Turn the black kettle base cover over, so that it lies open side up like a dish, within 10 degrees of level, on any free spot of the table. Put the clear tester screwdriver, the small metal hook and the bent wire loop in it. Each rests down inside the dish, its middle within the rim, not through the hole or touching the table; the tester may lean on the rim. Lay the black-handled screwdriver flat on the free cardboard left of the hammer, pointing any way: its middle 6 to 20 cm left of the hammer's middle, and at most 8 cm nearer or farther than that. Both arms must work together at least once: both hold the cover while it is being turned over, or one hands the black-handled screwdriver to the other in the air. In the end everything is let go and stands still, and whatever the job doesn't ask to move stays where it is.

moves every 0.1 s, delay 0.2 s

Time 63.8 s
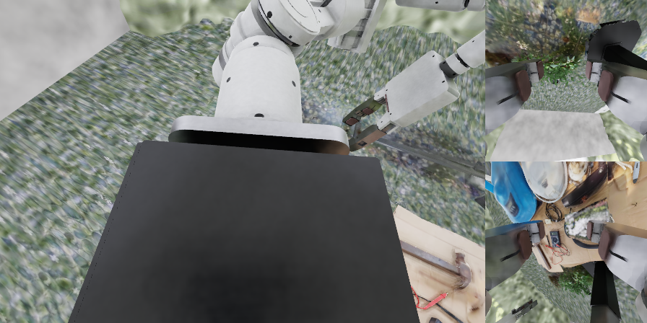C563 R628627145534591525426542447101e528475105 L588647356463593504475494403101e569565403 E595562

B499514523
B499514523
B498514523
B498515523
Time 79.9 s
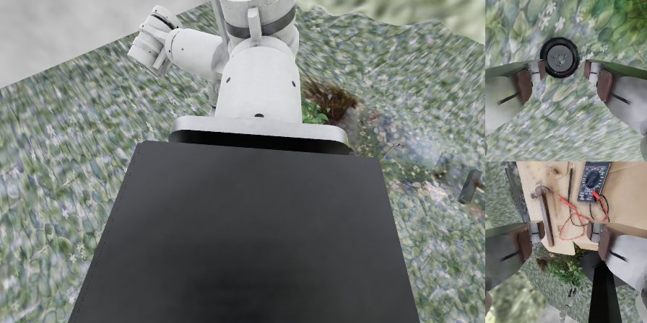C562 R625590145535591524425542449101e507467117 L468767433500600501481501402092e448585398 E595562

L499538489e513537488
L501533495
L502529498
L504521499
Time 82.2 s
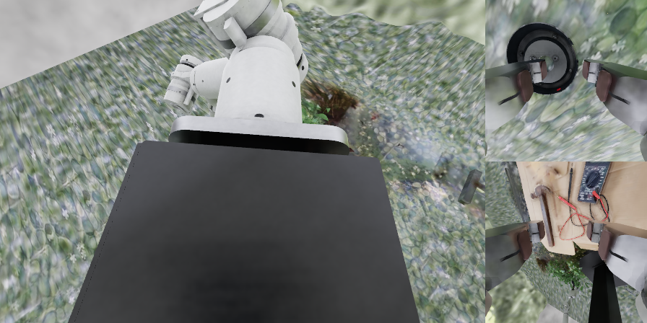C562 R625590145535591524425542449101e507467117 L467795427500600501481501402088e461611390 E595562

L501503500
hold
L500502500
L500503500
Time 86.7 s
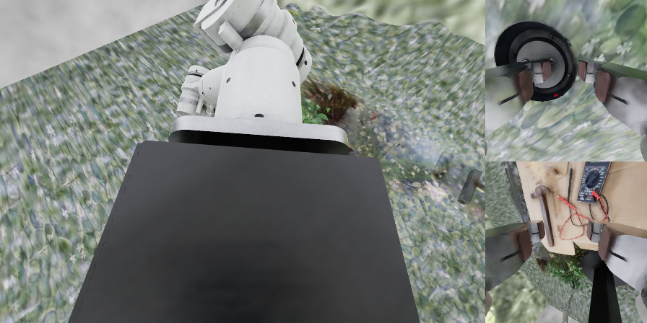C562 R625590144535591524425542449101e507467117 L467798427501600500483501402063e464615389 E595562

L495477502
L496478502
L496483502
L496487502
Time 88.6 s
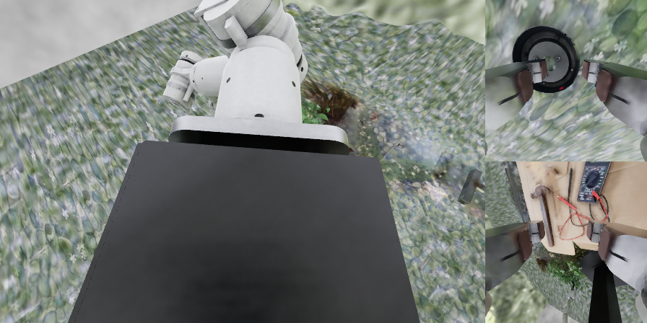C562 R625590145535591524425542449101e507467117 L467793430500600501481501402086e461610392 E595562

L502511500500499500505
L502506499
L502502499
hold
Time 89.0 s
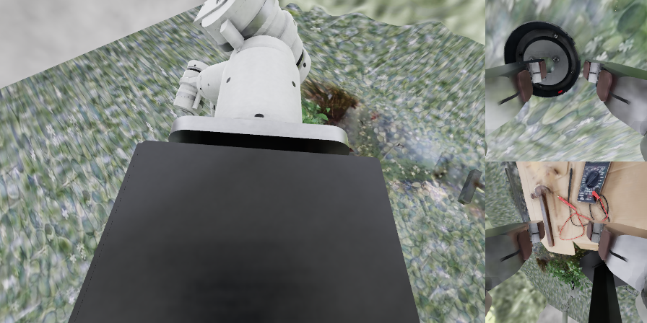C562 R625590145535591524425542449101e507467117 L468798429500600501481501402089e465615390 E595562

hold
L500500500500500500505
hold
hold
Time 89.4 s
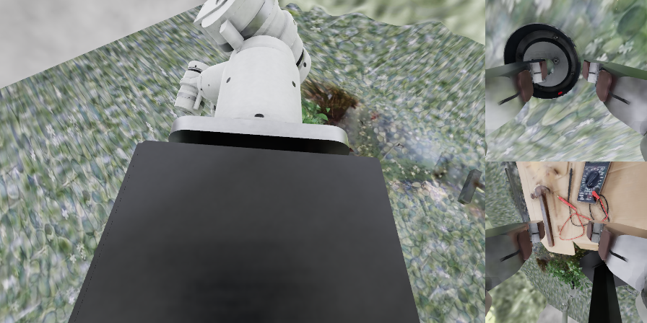C562 R625590145535591524425542449101e507467117 L468798429500600501482501402089e466616390 E595562

hold
hold
hold
L500501500500500500505
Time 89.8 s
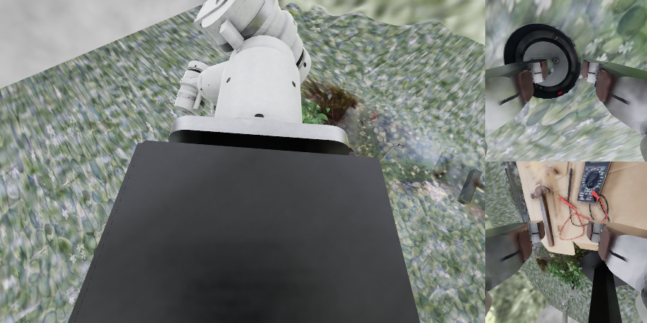C562 R625590145535591524425542449101e507467117 L468798429500600501482501402086e466616390 E595562

L500502500
L500502500
L500503500
L500503500
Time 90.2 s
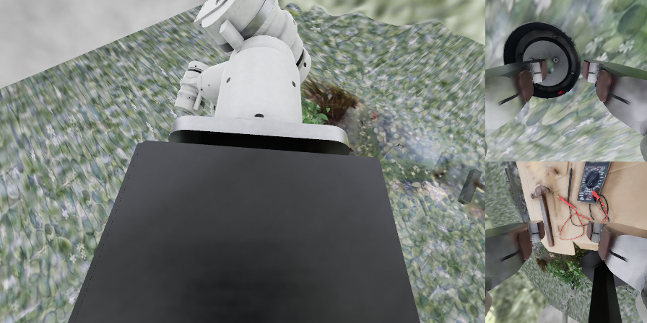C562 R625590145535591524425542449101e507467117 L467798429500600501481501402086e466616390 E595562

L500503500500500500505
L500503500
L500503500
L500503500
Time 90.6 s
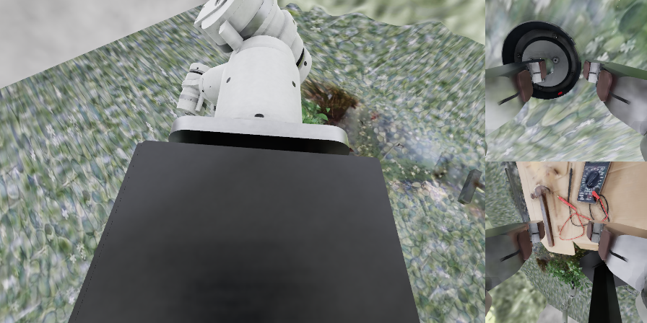C562 R625590145535591524425542449101e507467117 L467799429500600501481501402089e467617389 E595562

L500503500
L500503500500500500505
L500503500
L500503500
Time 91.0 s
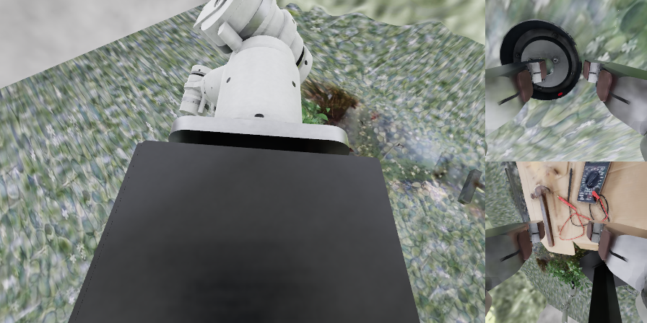C562 R625590145535591524425542449101e507467117 L467800429500600501481501402090e468618389 E595562

L501503499
L500502499
L500502500500500500505
L500503500
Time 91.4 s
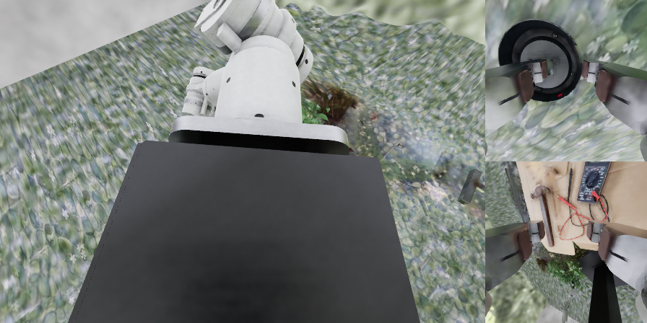C562 R625590145535591524425542449101e507467117 L467801429500600501481501402087e470620388 E595562

L500504500
L500503500
L501502499
L497501496
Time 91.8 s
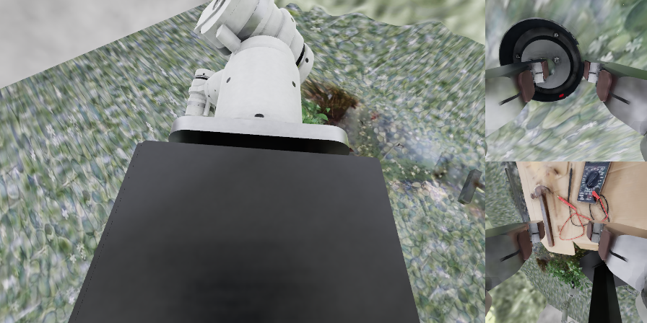C562 R625590145535591524425542449101e507467117 L467802430500600501480501402086e471621388 E595562

L500500500
L500500500
L501500499
hold
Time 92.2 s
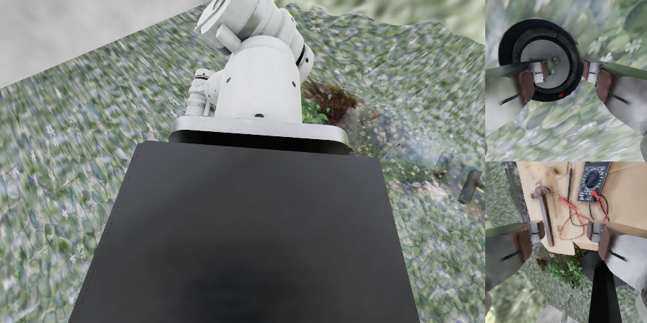C562 R625590144535591524425542449101e507467117 L468802430500600501482501402088e471621388 E595562

hold
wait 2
L499500498
L499501497
L498502497
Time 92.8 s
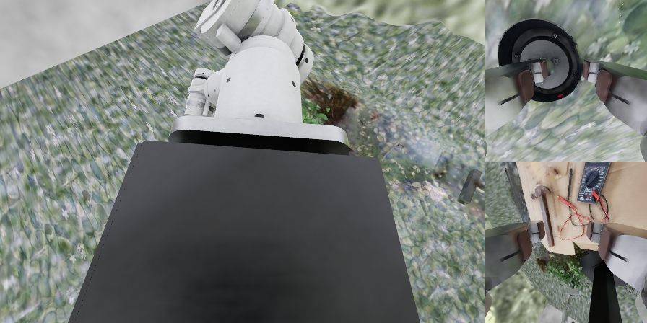C562 R625590145535591524425542449101e507467117 L468801430500600501481501402088e471620388 E595562

L498502498
L499502499
L500502499
hold
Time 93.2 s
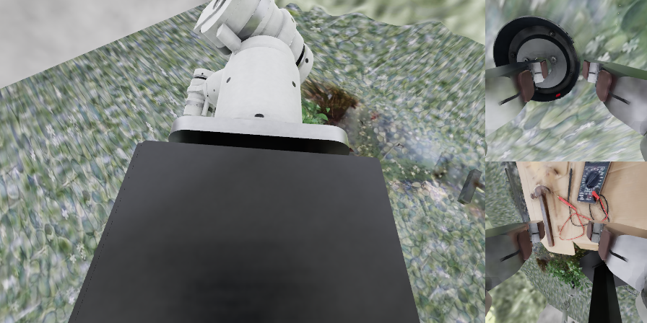C562 R625590145535591524425542449101e507467117 L467802429500600501481501402088e470620388 E595562

hold
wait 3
L500501500
hold
hold
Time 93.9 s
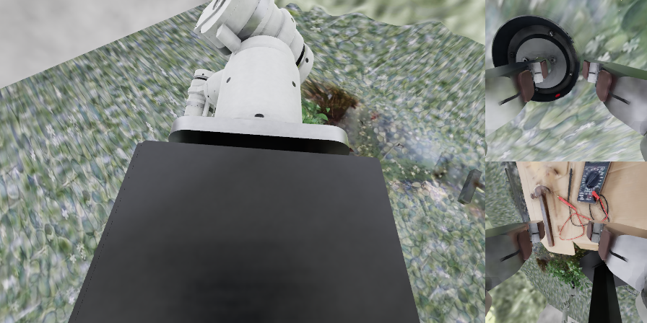C562 R625590145535591524425542449101e507467117 L467802428500600501481501402088e470621388 E595562

hold
hold
L500502500
L500502500
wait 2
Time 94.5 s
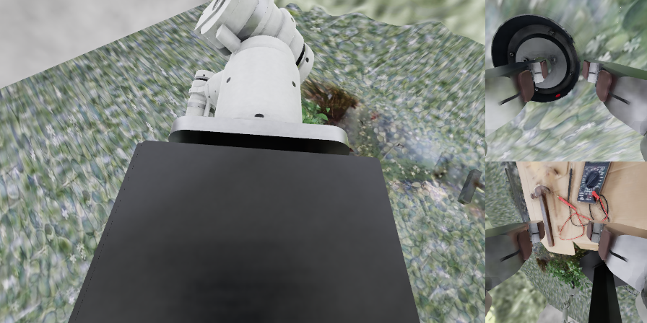C562 R625590145535591524425542449101e507467117 L467803429500600501481501402088e471621387 E595562

hold
hold
L500501500
L500502500
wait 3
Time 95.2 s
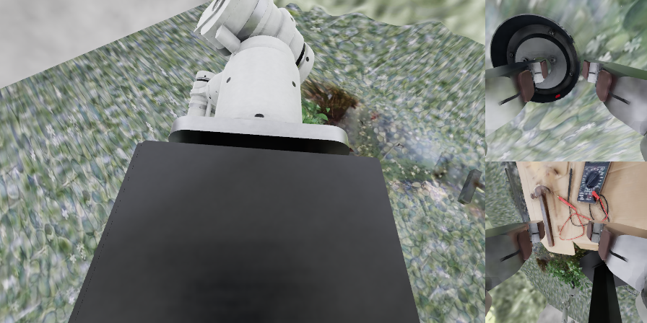C562 R625590145535591524425542449101e507467117 L467803429500600501481501402088e472622387 E595562

hold
hold
L500502500
hold
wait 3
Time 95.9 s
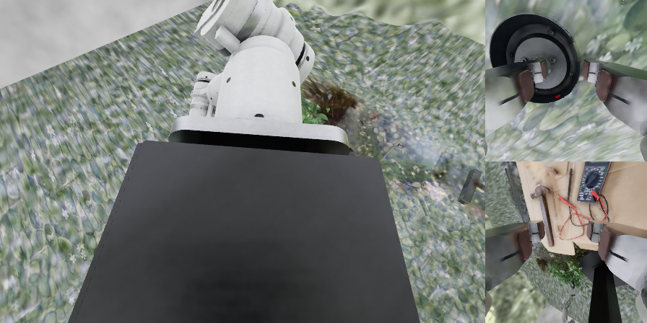C562 R625590145535591524425542449101e507467117 L467803429500600501481501402088e473622387 E595562

hold
L500501500
hold
hold
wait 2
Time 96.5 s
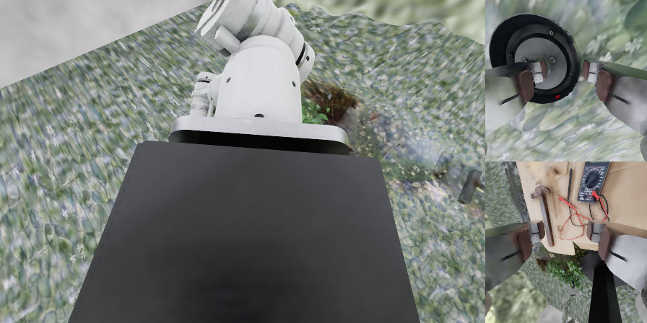C562 R625590145535591524425542449101e507467117 L467803429500600501481501402088e473623387 E595562

L500501501
L500502500
hold
hold
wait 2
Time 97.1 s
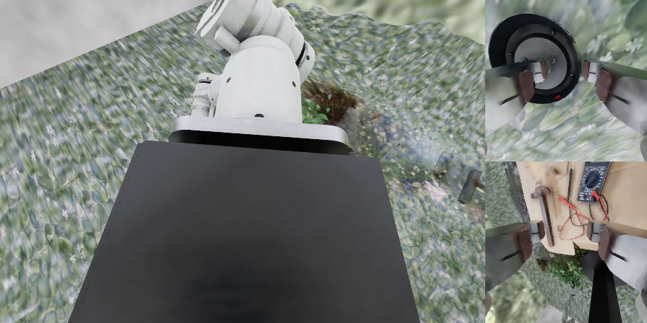C562 R625590145535591524425542449101e507467117 L467804429500600501481501402088e474623387 E595562

L500500501500500500490
L500500501500500500490
L500500501500500500495
L500500501500500500495
L501500502
L501500502500500500496
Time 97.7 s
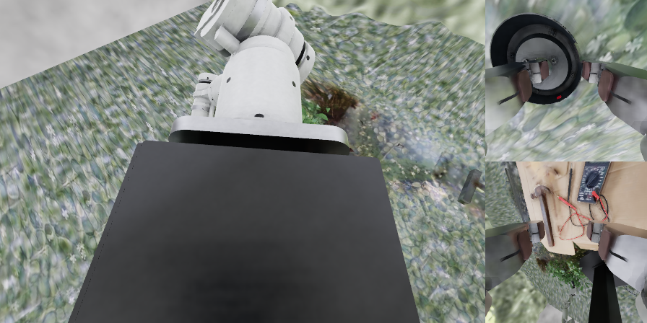C562 R625590145535591524425542449101e507467117 L467804429500600501481501402064e474623387 E595562

hold
L500501501500500500507
hold
L500500500
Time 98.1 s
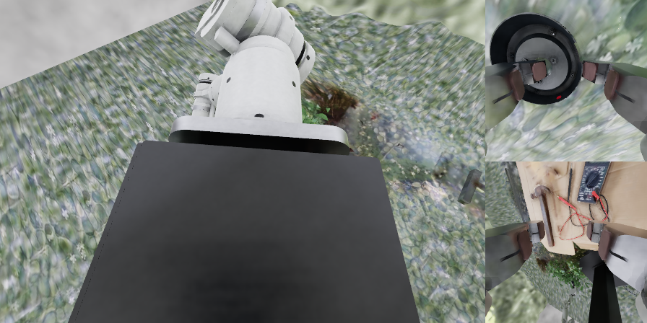C562 R625590145535591524425542449101e507467117 L467804429500600500481500402059e474623387 E595562

L500500500
L499500500500501500505
hold
hold
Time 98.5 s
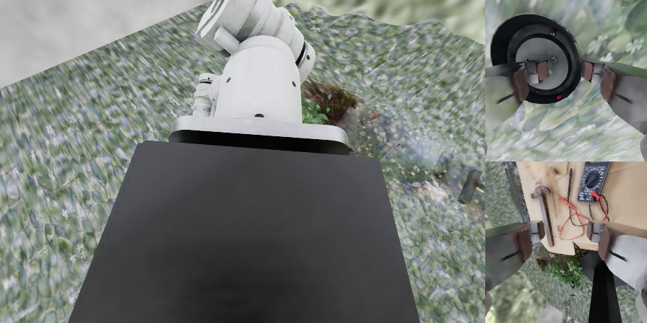C562 R625590145535591524425542449101e507467117 L467804429500600501481501402061e474623387 E595562

hold
L500498500
L500496500
L499495500
L499495500
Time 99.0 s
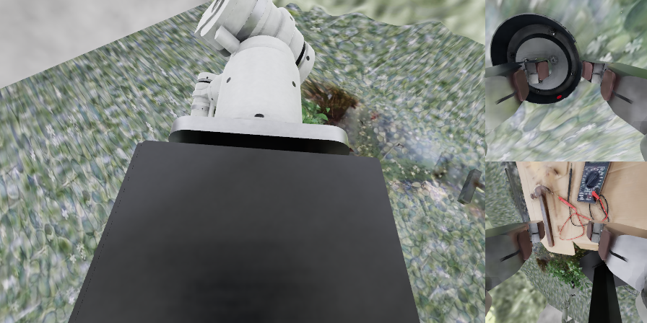C562 R625590145535591524425542449101e507467117 L467803429500600501481500402061e473622387 E595562

L498492500
L497490501
L497487502
L497485502
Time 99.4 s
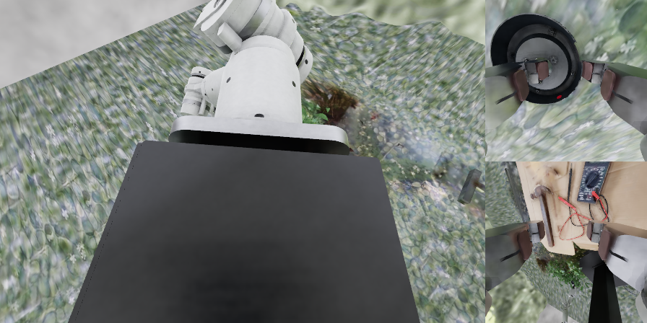C562 R625590145535591524425542449101e507467117 L467800428500600500481500402061e467617389 E595562

L496487502
L497490502
L499495501
hold
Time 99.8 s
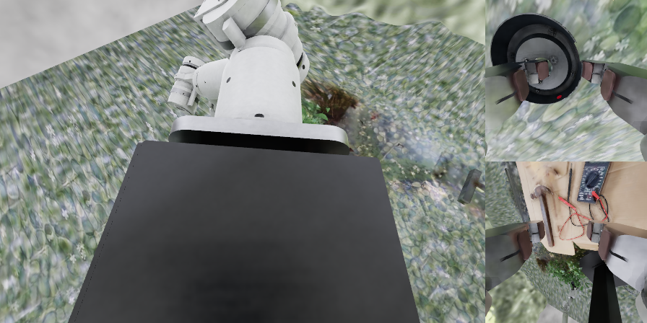C562 R625590145535591524425542449101e507467117 L466794429500600500481500402061e462612391 E595562

hold
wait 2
L499496501
L499491501
L498481502
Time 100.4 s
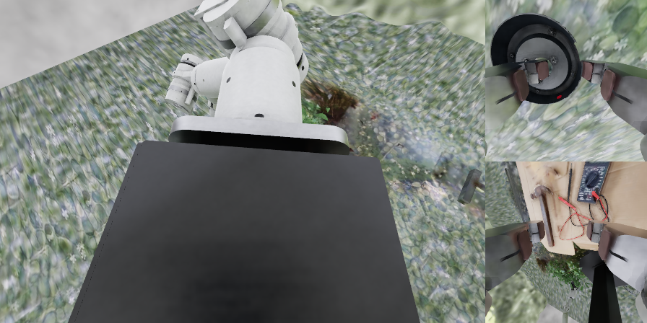C562 R625590144535591524425542449101e507467117 L466793429500600500481500402061e460609392 E595562

L499472503
L497466504
L496463504
L496463504500500500500
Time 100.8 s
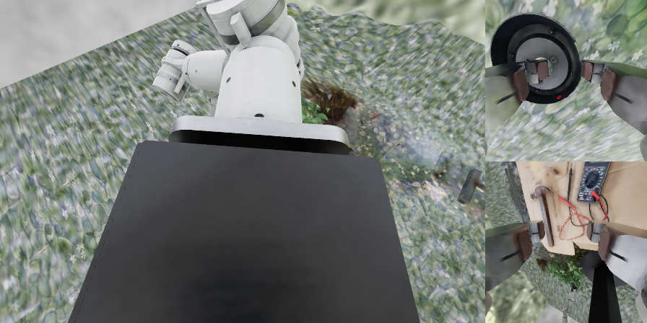C562 R625590144535591524425542449101e507467117 L466782430500600500481500402061e454599395 E595562

L496463504
L496462504
L497462504e484471496
L497466504e486475494
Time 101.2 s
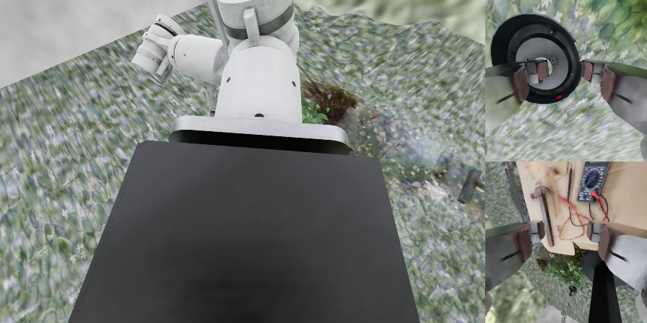C562 R625590145535591524425542449101e507467117 L466766432501600501482501402061e447584397 E595562

L498468504500499500500
L498478502
L498487502
L499494501
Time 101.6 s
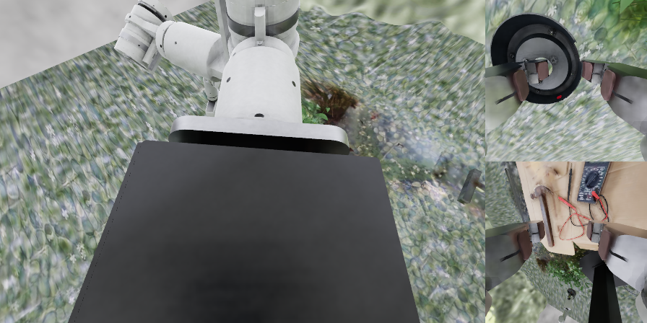C562 R625590145535591524425542449101e507467117 L465754434500600501481501402061e443575396 E595562

L499498501
hold
hold
hold
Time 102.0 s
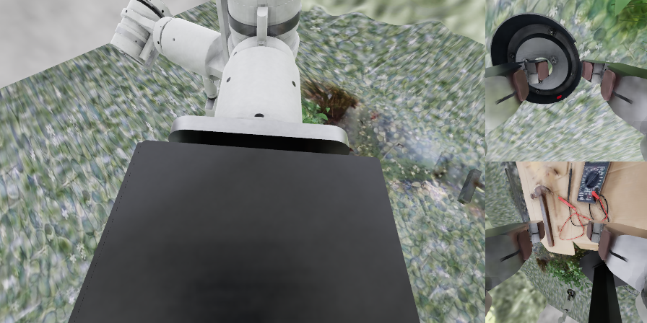C562 R625590145535591524425542449101e507466117 L465751434500600501482501402061e442571396 E595562

R500494500e501494500 L500494500e500494500
R500486500e501487500 L500487500e500487500
R500482500e501482500 L500482500e500482500
R500482500e501482500 L500482500e500482500
R500482500e501483500 L501482500e500482500
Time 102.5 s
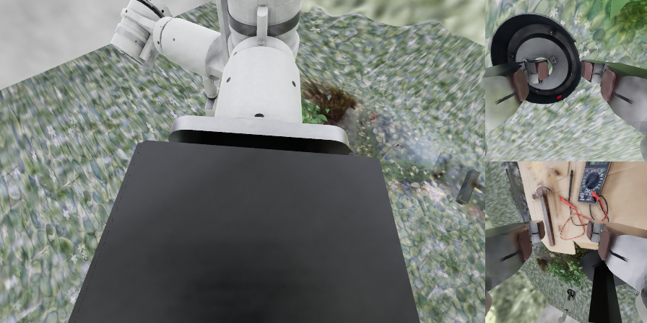C562 R628588145534591524426542448101e510465116 L463749433500600500483501401061e440570394 E595562

R500483500e501483500 L500482500e500482500
R500483500e501482500 L499483500e500482500
R500482500e501482500 L500483500e500482500
R500482500e501483500 L501482500e500482500
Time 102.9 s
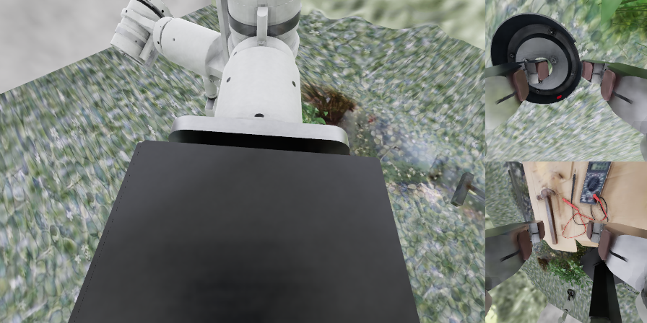C562 R624587147535591524425542449101e506464119 L462748436500600500482500402061e439569398 E595562

R500482500e501483500 L500482500e500482500
R500483500e501482500 L500482500e500482500
R500483500e501482500 L500482500e500482500
R500482500e501483500 L500482500e500483500
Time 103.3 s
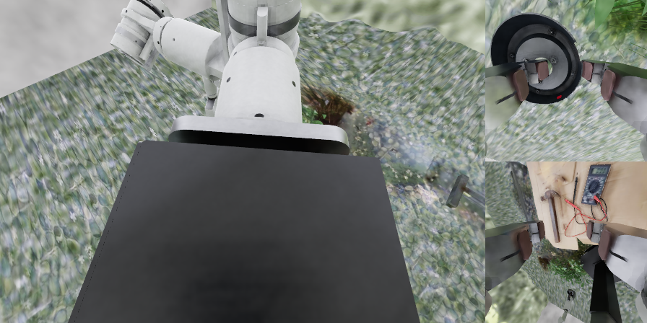C561 R626590150535591524425542449101e508467121 L464752438500600500482500402061e441572400 E595562

R500482500e501483500 L500482500e500483500
R500482500e501482500 L500483500e500483500
R500482500e501482500 L500483500e500483500
R500483500e501483500 L500482500e500482500
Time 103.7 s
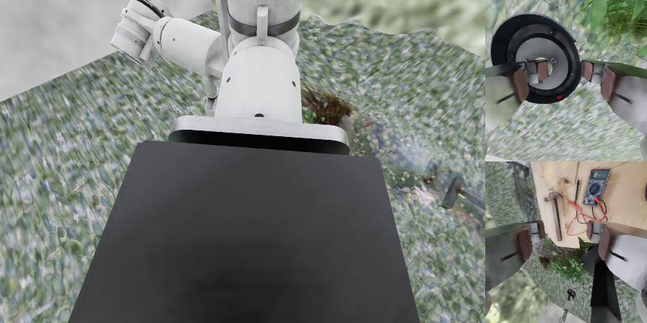C563 R625591141535591524425542449101e507468113 L465752431500600500482500402061e441573393 E595562

R500483500e501483500 L500482500e500482500
R500482500e501483501 L500482500e500482500
R500482500e501482500 L500482500e500482500
R500482500e501482500 L500482501e500483500
